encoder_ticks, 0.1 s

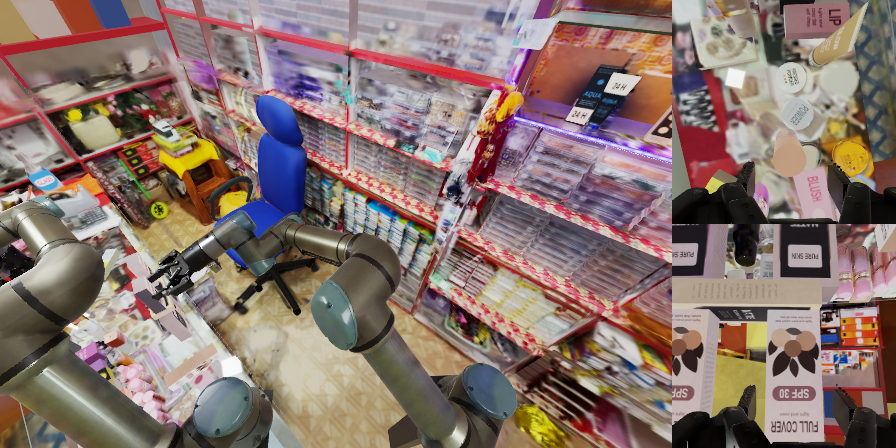R joints 137 -40 66 -154 -21 -49, 279 549 255, -53 80 -28, -83 -56 0, 66. L joints 142 -47 55 -99 -91 19, 378 1000 148, 0 0 -100, -56 83 0, 62. Camera -128 65 925, 68 -4 -73, -5 -100 1
3603,1588,2798,300,1809,1488,66,3663,1515,2673,925,1016,2260,62

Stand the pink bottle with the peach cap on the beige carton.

3571,1528,2834,394,1828,1410,66,3663,1515,2673,925,1016,2260,62
